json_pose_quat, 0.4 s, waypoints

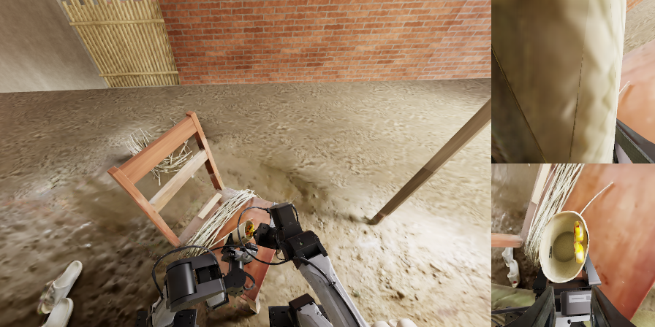R 223 -104 206, 42 46 -78, -5 -85 -52, 30. L 260 -20 89, 100 -2 -5, -5 -80 -60, 60. Camera -53 -64 881, 68 0 -74, -3 -100 -2
{"right": {"position": [0.223, -0.104, 0.206], "rotation": [0.261, -0.941, 0.081, -0.200], "gripper": 0.030}, "left": {"position": [0.260, -0.020, 0.089], "rotation": [0.212, -0.683, 0.238, -0.657], "gripper": 0.060}}

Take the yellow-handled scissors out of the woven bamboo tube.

{"right": {"position": [0.249, -0.096, 0.182], "rotation": [0.233, -0.957, 0.097, -0.142], "gripper": 0.029}, "left": {"position": [0.259, -0.020, 0.089], "rotation": [0.210, -0.682, 0.235, -0.660], "gripper": 0.058}}
